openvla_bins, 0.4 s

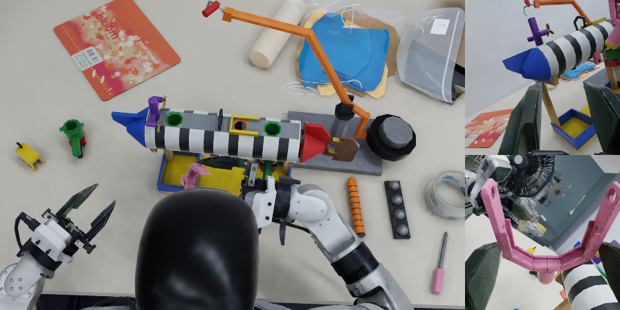R -49 51 741, -99 -15 -6, 16 -97 -15, 73. L -203 66 776, 65 -74 17, 75 66 -1, 33. Camera 893, 0 -50 -87

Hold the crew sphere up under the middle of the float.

128 128 128 128 128 128 194 166 130 129 152 104 127 104
